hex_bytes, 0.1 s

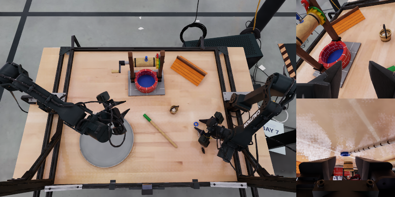R 272 914 212, -62 64 46, -60 0 -80, 43. L -84 733 248, 68 44 59, 44 40 -81, 33. Camera 933, 2 93 36, 100 -2 0

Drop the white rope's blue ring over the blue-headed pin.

7FF80B81480080080077B800800800800800800943
